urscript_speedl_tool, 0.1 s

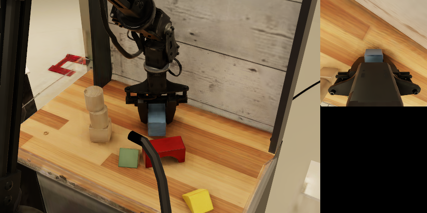R -6 437 533, 0 100 1, 100 0 3, 29. Camera 456, 0 62 79, 100 0 0

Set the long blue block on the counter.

speedl(in_tool([0.003, -0.008, -0.006, -0.05, 0.11, -0.04]), a=5)
rq_move(39)
